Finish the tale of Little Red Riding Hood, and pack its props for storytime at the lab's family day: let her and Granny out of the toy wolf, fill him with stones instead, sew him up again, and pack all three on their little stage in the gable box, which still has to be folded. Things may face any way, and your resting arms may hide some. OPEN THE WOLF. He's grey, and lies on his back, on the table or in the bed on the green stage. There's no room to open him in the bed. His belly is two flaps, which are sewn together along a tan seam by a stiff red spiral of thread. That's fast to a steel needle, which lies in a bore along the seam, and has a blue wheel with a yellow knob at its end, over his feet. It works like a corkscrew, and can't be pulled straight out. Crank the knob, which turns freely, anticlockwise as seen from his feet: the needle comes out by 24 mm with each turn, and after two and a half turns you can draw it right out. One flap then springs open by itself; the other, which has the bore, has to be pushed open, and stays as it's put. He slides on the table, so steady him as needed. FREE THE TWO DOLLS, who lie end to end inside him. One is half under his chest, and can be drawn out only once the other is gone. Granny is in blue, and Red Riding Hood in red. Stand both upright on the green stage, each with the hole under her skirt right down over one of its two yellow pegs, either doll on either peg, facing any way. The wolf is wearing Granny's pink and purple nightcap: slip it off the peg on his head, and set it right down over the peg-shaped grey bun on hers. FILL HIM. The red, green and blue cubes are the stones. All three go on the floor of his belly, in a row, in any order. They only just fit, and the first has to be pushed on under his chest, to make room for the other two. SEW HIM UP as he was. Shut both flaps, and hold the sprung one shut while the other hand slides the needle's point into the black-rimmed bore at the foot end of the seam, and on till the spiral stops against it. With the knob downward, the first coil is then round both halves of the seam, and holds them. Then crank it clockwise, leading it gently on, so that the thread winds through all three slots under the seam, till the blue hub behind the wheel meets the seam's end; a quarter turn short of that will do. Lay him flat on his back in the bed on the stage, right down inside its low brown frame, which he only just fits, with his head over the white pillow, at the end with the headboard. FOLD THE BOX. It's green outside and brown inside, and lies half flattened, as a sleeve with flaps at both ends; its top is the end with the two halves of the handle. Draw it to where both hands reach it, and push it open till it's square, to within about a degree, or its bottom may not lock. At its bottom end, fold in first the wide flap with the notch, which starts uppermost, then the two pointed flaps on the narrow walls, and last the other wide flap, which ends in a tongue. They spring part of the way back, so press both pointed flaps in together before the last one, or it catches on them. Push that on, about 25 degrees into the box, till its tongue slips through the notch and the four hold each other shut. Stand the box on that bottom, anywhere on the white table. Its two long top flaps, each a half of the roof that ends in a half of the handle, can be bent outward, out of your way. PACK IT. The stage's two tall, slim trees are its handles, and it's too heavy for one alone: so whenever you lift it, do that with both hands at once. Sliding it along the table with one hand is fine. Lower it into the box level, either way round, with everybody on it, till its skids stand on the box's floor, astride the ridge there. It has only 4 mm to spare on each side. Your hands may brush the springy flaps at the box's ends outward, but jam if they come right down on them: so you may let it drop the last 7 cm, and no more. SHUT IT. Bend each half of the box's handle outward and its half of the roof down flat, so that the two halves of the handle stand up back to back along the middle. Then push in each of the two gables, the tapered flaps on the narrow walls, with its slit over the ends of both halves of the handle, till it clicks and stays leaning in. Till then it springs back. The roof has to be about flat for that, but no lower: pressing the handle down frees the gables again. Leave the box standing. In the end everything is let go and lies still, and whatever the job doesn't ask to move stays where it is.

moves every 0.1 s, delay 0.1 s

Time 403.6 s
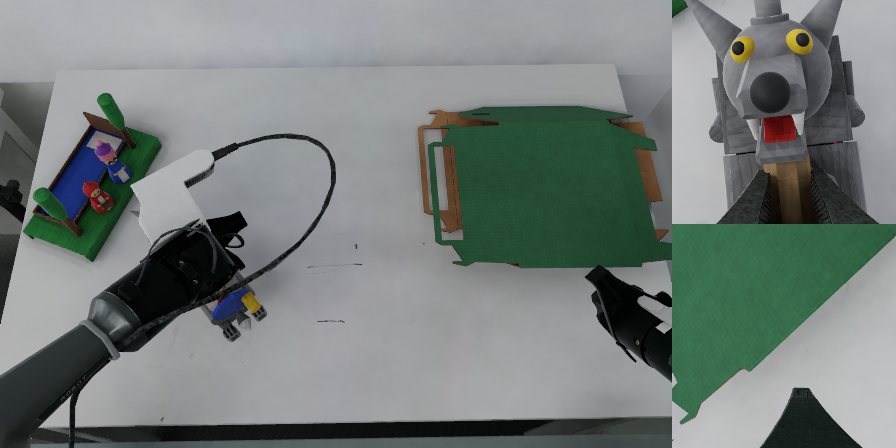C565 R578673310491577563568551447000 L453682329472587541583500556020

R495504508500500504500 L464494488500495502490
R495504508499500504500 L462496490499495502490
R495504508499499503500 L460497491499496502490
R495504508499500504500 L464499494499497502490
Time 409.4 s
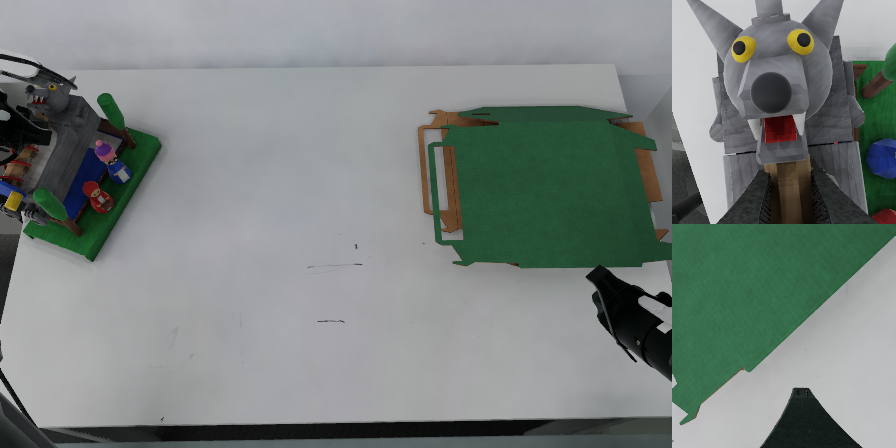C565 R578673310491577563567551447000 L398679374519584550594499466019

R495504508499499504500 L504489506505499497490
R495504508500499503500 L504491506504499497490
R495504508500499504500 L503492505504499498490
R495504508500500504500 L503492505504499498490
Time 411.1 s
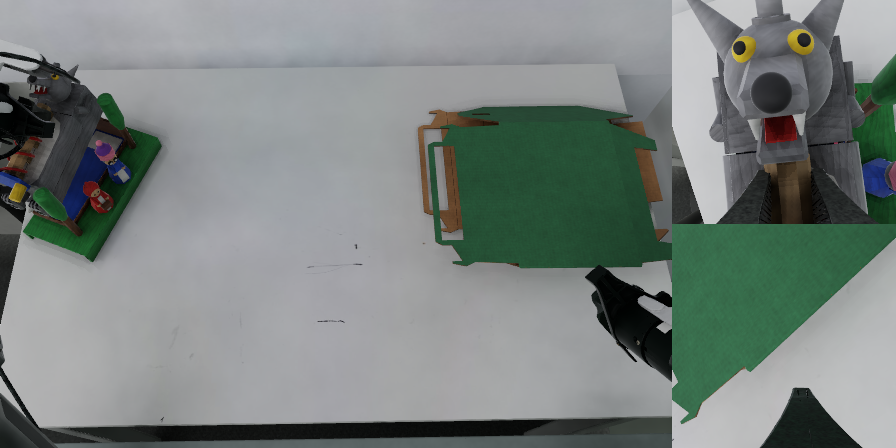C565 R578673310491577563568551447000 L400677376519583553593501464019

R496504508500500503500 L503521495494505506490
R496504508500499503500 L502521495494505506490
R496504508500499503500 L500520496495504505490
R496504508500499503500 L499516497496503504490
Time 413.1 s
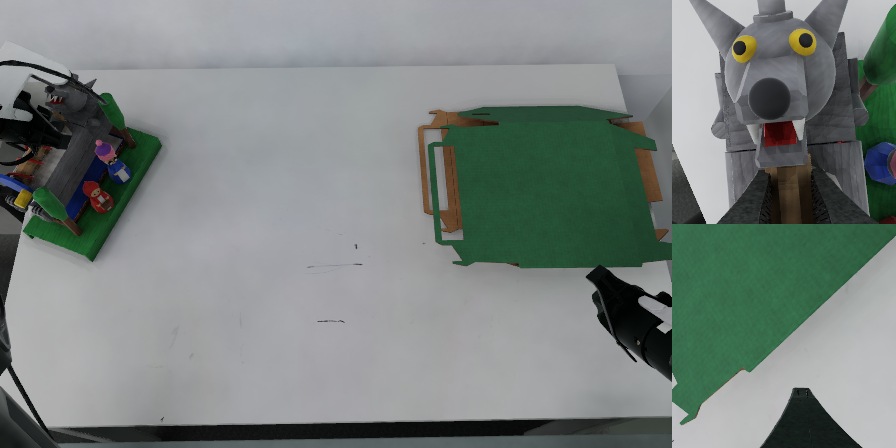C565 R578673310491577563568551447000 L402681376515586549590509458019

R495504508500500504500 L504518496495501498490
R496504508500500503500 L504518496495501498490
R496504508500500503500 L504517496495501498490
R496504508500500504500 L504517496495501498490
R496504508500499504500 L504517496495501498490
R496504508500500503500 L504517496495501498490
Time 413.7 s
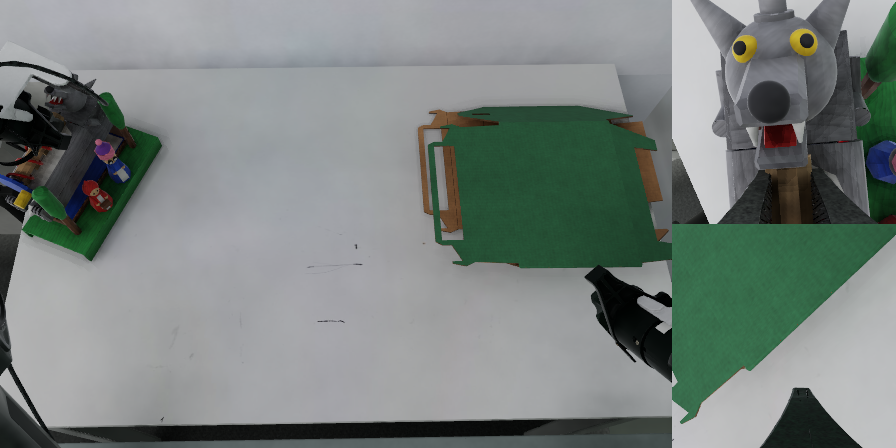C565 R578673310491577563567551447000 L402681376514586549590509458019

R495504508500499503500 L504517496495501498490
R495504508499500504500 L504517496495501498490
R496504508499500503500 L504517496495501498490
R496504508499500504500 L504517496495501498490
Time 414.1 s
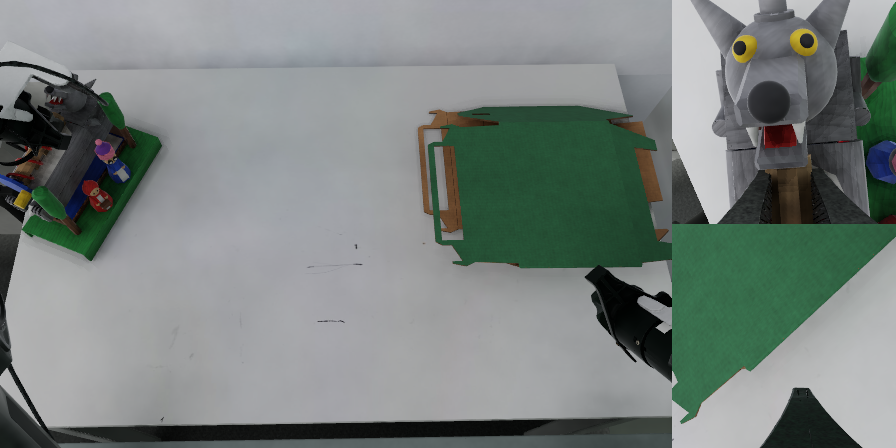C565 R578673310491577563568551447000 L401681376514586549590509458019

R496504508500500503500 L504517496495501498490
R496504508500499503500 L504517496495501498490
R496504508500499504500 L504517496495501498490
R496504508500499503500 L504517496495501498490
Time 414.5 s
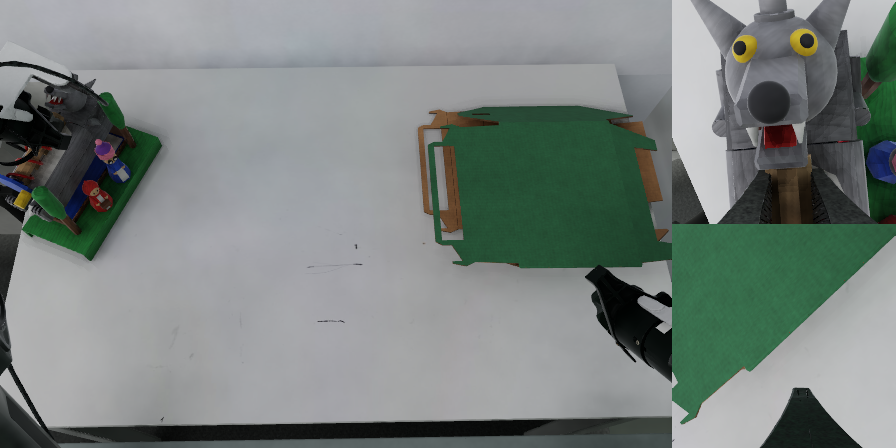C565 R578673310491577563567551447000 L401681376514586549590509458019

R495504508499500504500 L504516497495501498490
R495505508499500504500 L503514497496501498490
R495504508499500504500 L503514497496501498490
R495504508500499503500 L503514497496501498490
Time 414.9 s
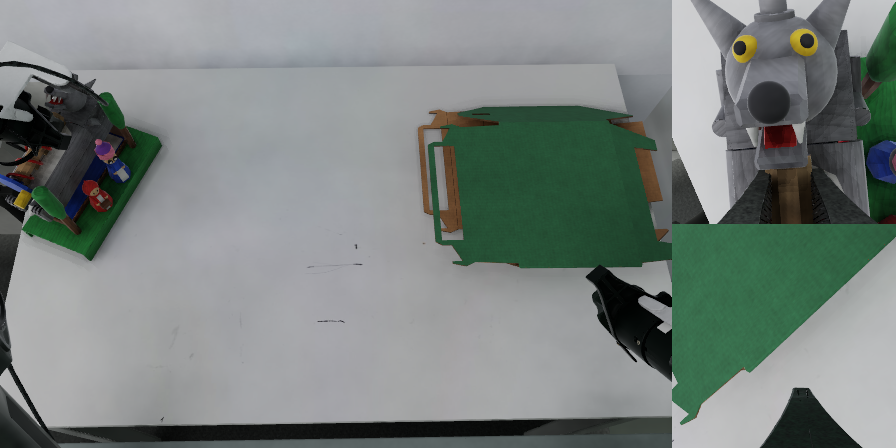C565 R578673310491577563568551447000 L401681376514586549590509458019

R495504508500499503500 L503514497496501498490
R495504508499499503500 L503514497496501498490
R495505508499499503500 L503514497496500498490
R495504508499499503500 L503513497496500498490
R495504508500500503500 L503513497496500498490
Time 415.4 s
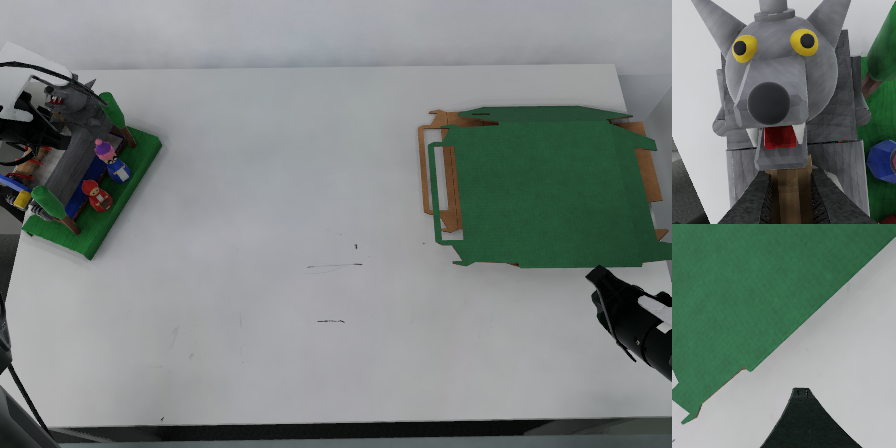C565 R578673310491577563567551447000 L401681376514586549590510457019

R496504508500500503500 L504513497496500498490
R496504508499500503500 L503513497496500498490
R496504508499500503500 L503514497496500498490
R496504508500500503500 L503513497496501498490
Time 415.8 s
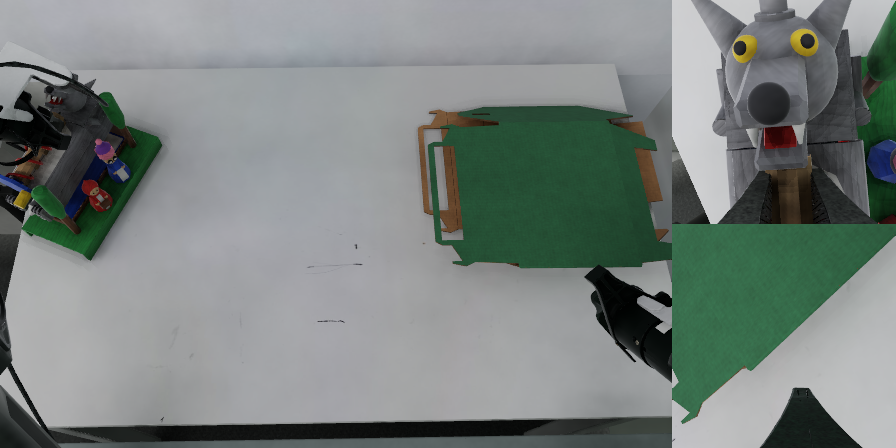C565 R578673310491577563567551447000 L401681376514586549590510457019

R496504508500499503500 L504513497496501498490
R496504508500499503500 L504513497496500498490
R496504508500499503500 L503513497496500498490
R496504508500500504500 L503513497496500498490
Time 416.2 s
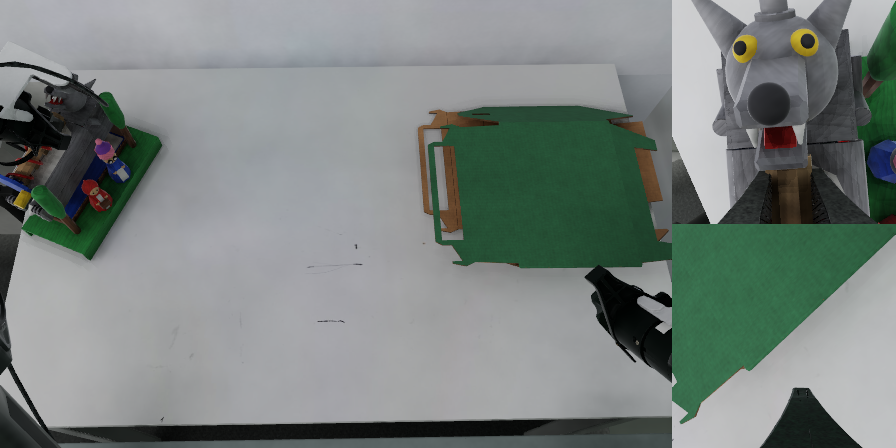C565 R578673310491577563568551447000 L401681376514586549590510457019

R496504508500500504500 L504513497496501498490
R496504508500499504500 L504513497496500498490
R495504508500499503500 L504513497496500498490
R495504508500499503500 L504513497496500498490
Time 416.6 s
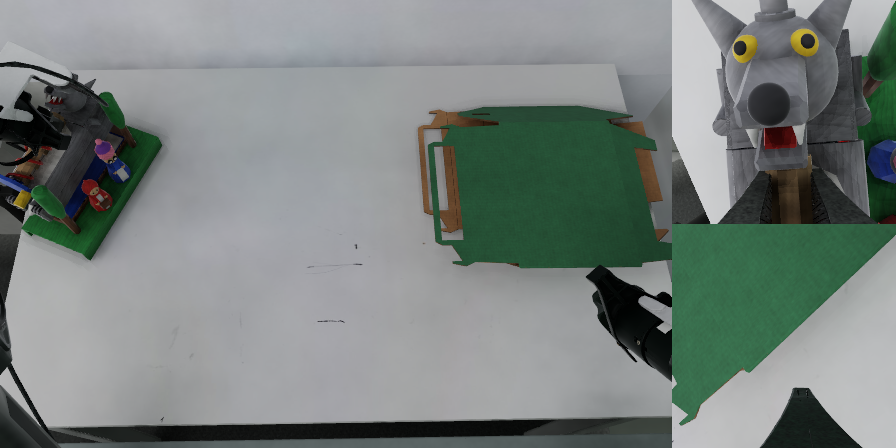C565 R579673310491577563567551447000 L401682376514586549590510457019

R494504508499500504500 L504513497496501498490
R495504508499500504500 L504513497496501498490
R495504508499500504500 L504513497496500498490
R496504508500499503500 L504513497496500498490
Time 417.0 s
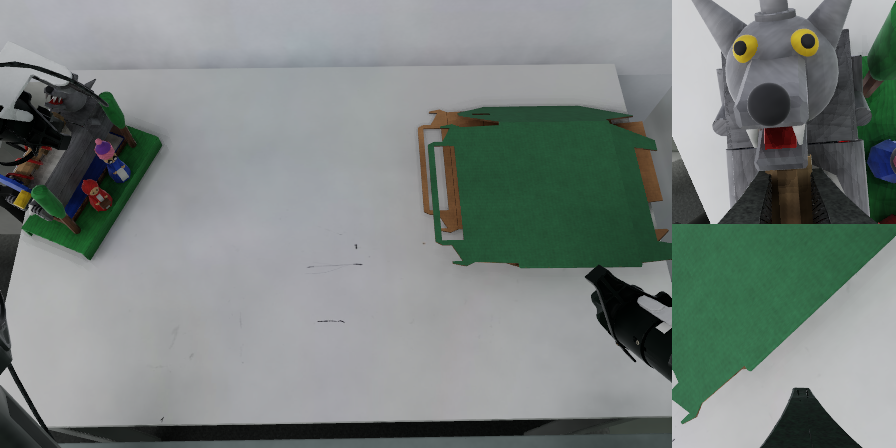C565 R578673310491577563567551447000 L401682376514586549590510457019

R496504508500499503500 L504513497496500498490
R496504508499499503500 L504513497496501498490
R496504508499500503500 L504514496495501498490
R496504508500500503500 L505516495495501498490
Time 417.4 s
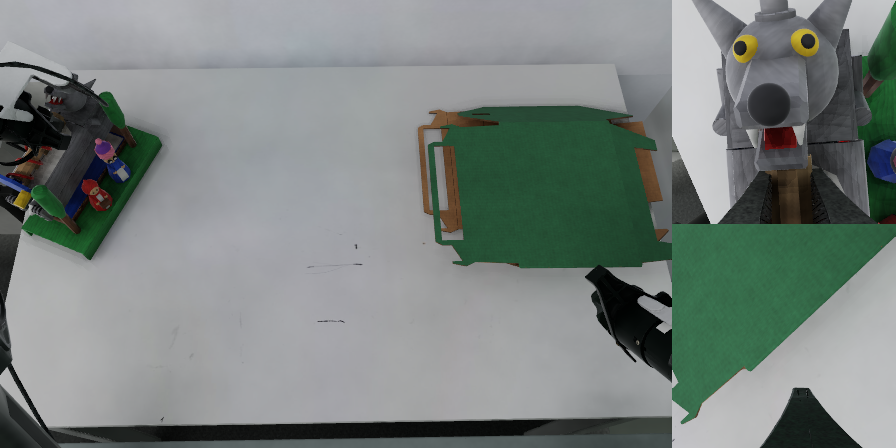C565 R578673310491577563568551447000 L401682376514586549590510457019

R496504508500500503500 L505516495495501498490
R496504508500499503500 L505515495495501498490
R496504508500499503500 L505515495495501497490
R496504508500499503500 L505515495495501498490
R496504508500500504500 L505515495495501498490
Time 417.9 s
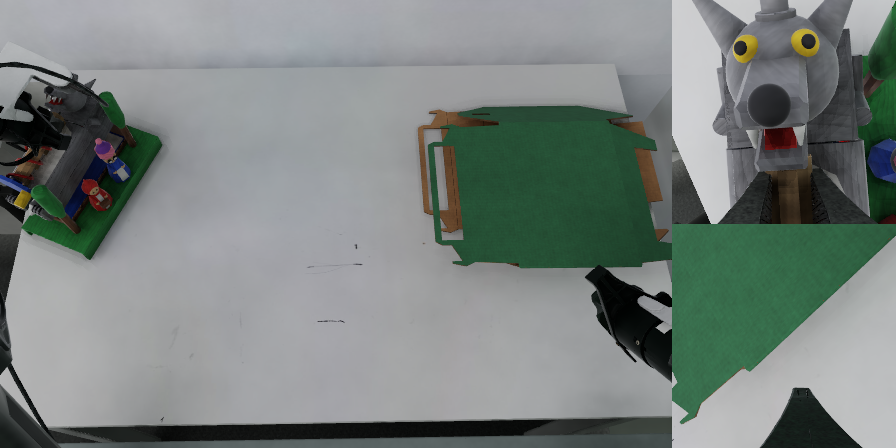C565 R578673310491577563568551447000 L401682376514586549590510457019

R495504508499500504500 L505515495495500497490
R495504508499500504500 L505515495495501497490
R495504508500500504500 L505515495495501498490
R495504508500499504500 L505515495495501498490
R495504508499499504500 L505515495495501497490
R495504508500500504500 L505515495495501497490
R495504508500500504500 L505515495495501498490
R495505508499500504500 L505515495495501498490
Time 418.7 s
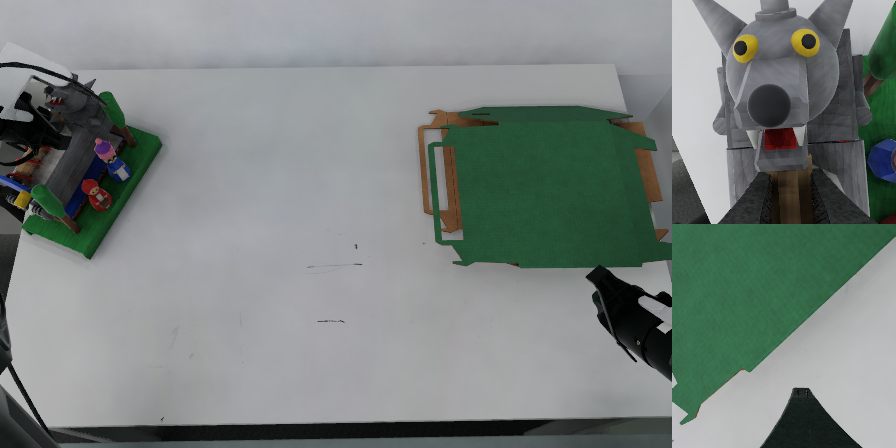C565 R578673310491577563568551447000 L401682376514586549590510457019

R495504508499500504500 L505515495495501497490
R495504508499500504500 L505515495495501497490
R495504508500499503500 L505515495495501498490
R495504508500499503500 L505515495495501498490
R495504508499499503500 L505515495495501497490
R495504508499499503500 L505515495495501497490
R495504508500499504500 L505515495495501498490
R495504508500500503500 L505515495495501498490
R496504508499500503500 L505515495495501497490
R495504508499500504500 L505515495495501497490
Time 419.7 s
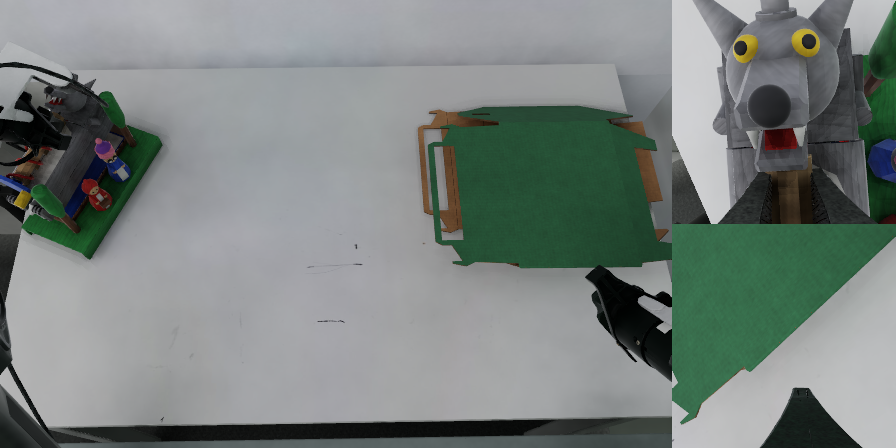C565 R578673310491577563568551447000 L401682376514586549590510457019

R496504508500500503500 L505515495495501498490
R496504508500499503500 L505515495495501498490
R496504508500499503500 L506516494494501497490
R496504508500499503500 L507518494493501497490
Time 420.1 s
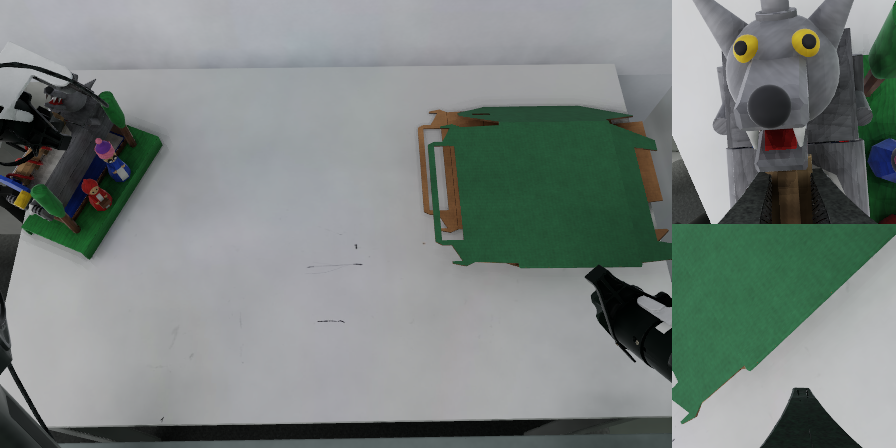C565 R578673310491577563567551447000 L401682376514586549590510457019

R496504508500500504500 L507517494494501497490
R496504508500500504500 L507517494494501497490
R496504508500500504500 L507517494494501497490
R495504508500499504500 L507517494494501497490
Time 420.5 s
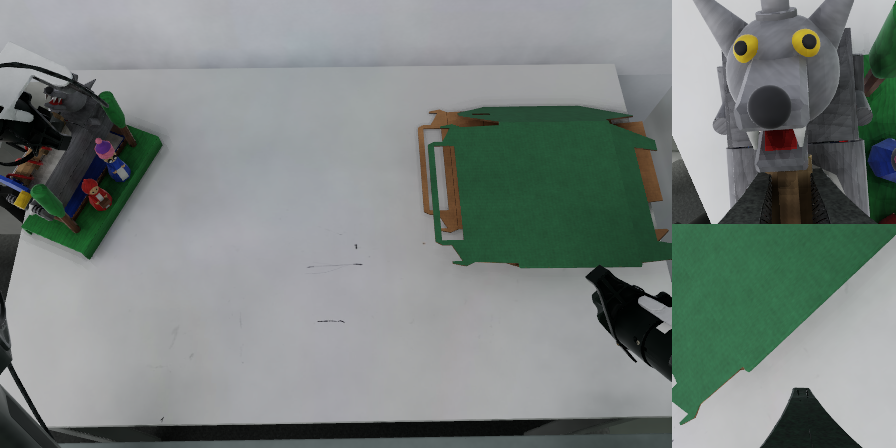C565 R578673310491577563567551447000 L401682376514586549590510457019

R495504508499499503500 L507517494494501497490
R495504508499499503500 L507517494494501497490
R495504508499500504500 L506517494494501497490
R495504508500500504500 L507517494494501497490
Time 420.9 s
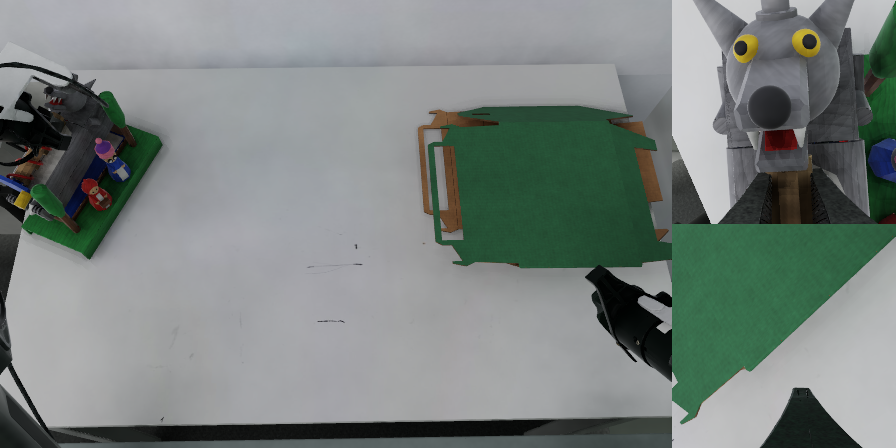C565 R578673310491577563568551447000 L401682376514586549590510457019

R495504508500499503500 L507517494494501497490
R495504508499499503500 L507517494494501497490
R495504508499500504500 L507517494494501497490
R495504508500500504500 L507517494494501497490
R496504508500500503500 L507517494494501497490
R496504508499500503500 L507517493494501497490
R496504508499500504500 L507517493494501497490
R496504508500500503500 L507517494494501497490
R496504508500499503500 L507517494494501497490
R496504508500499503500 L507516494494501497490
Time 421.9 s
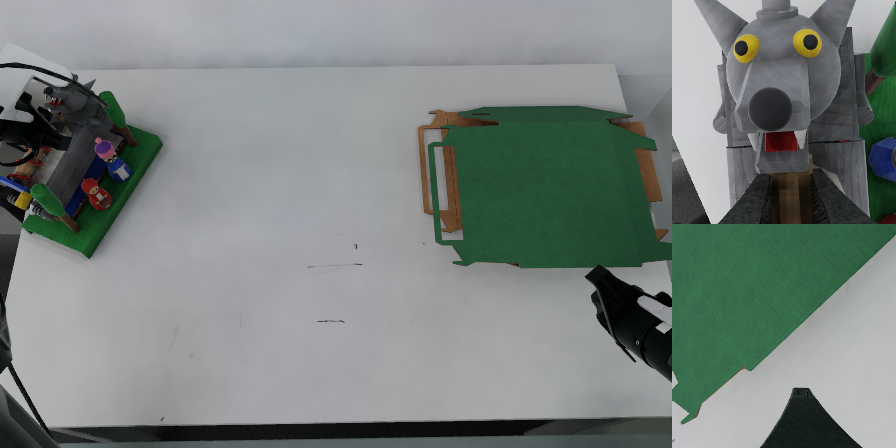C565 R578673310491577563567551447000 L401682376514586549590510458019

R496504508500499503500 L507516494494501497490
R496504508500500503500 L507516494494501497490
R496504508499500504500 L507516494494501497490
R495504508499500504500 L507516493494501497490
R495504508500500504500 L507516493494501497490
R495504508500500504500 L507516494494501497490
R496504508500500503500 L507516494494501497490
R496504508500500504500 L506515494494501498490
R495504508499500504500 L506513495495501498490
R496504508499500504500 L506513495495501497490
R495504508500500504500 L506513495495501497490
R495504508500499503500 L506513495495501498490
R495504508499500504500 L506513495495501498490
R495504508499500504500 L506513495495501497490
R495504508500500504500 L506513495495501497490
R495504508500499503500 L506513495495501498490
R495504508500499503500 L506513495495501498490
R495504508500500504500 L506513495495501497490
R495504508499500504500 L506513495495501497490
R495504508499500504500 L506513495495501498490
R495504508500499504500 L506513495495501498490
R495504508500499503500 L506513495495501497490
R495504508499499503500 L506513495495501497490
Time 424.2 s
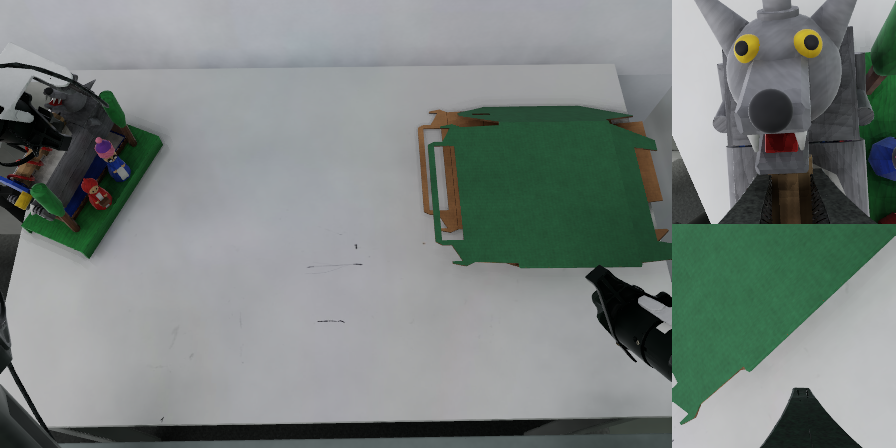C565 R578673310491577563568551447000 L401682376514586549590510458019

R495504508499500504500 L506513495495501498490
R495504508500500504500 L506513495495501497490
R496504508500500503500 L506513495495501497490
R496504508499500503500 L506513495495501498490
R495504508499500504500 L506513495495501497490
R496504508500500504500 L506513495495501497490
R496504508500499503500 L506513495495501498490
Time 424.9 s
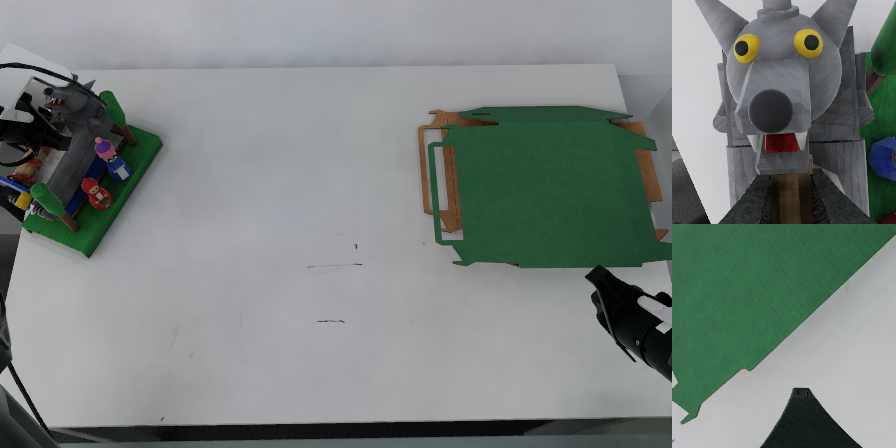C565 R578673310491577563567551447000 L401682376514586549590510458019

R496504508500499503500 L506513495495501497490
R495504508500499503500 L506513495495501497490
R495504508500499504500 L506513495495501498490
R495504508500499504500 L506513495495501497490
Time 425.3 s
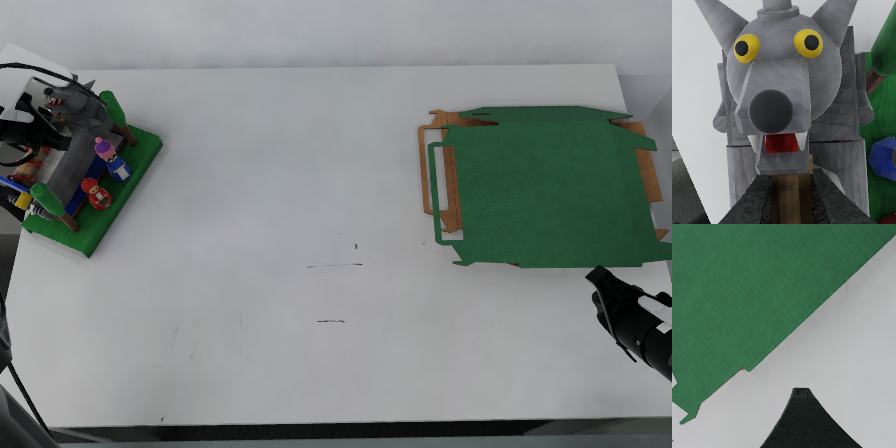C565 R578673310491577563568551447000 L401682376514586549590510458019

R495504508500499503500 L503513495495501498490
R495504508499500504500 L500513496496501500490
R495505508499500504500 L500513496496501499490
R495505508499500504500 L501513496496501499490
R495504508500499503500 L501513496495501499490
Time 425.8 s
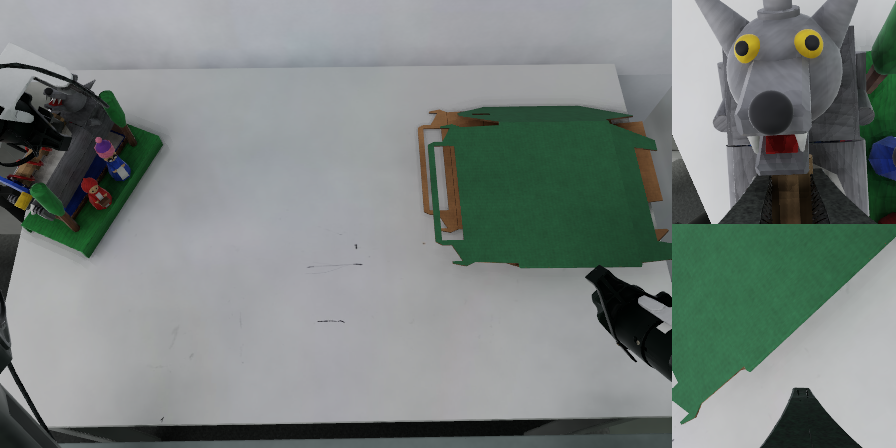C565 R578673310491577563568551447000 L401683376514586549590510458019

R495504508500499503500 L501513496495501499490
R495504508499500503500 L501512496496501499490
R495504508499500504500 L502512495496501499490
R496504508499500504500 L502512495496501499490
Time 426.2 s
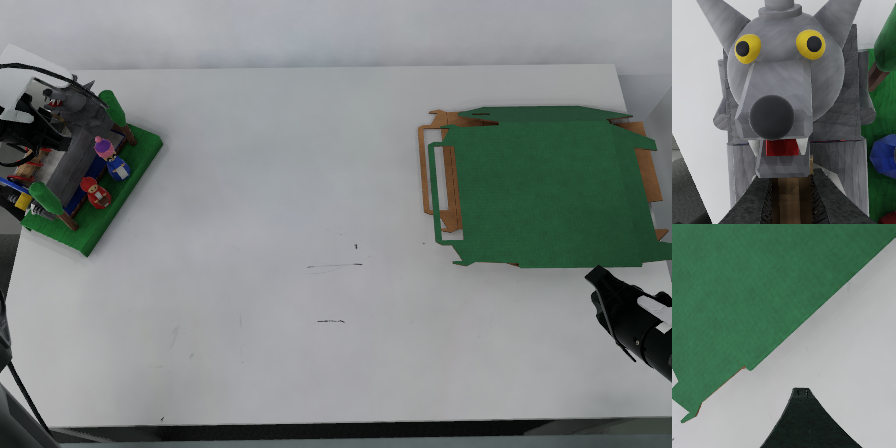C565 R578673310491577563568551447000 L401683376513586549590510457019

R496504508500500503500 L502511495496501499490
R496504508500499503500 L502511495496501499490
R496504508500499503500 L502511495496501499490
R496504508500499503500 L502511495496501499490
R496504508500500504500 L502511495496501499490
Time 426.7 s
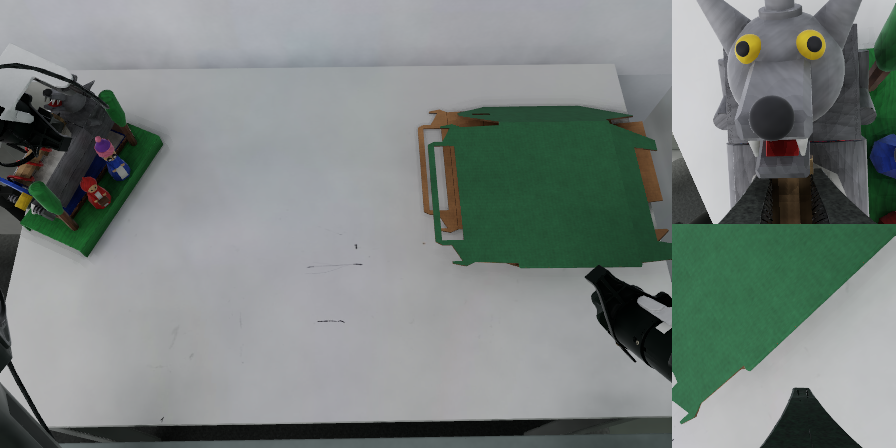C565 R578673310491577563568551447000 L401683376513586549590510457018

R496504508500500504500 L502511495496501499490
R495504508500500504500 L502511496496500499490
R495504508500499504500 L502511495496500499490
R495504508500499504500 L502510495496501499490
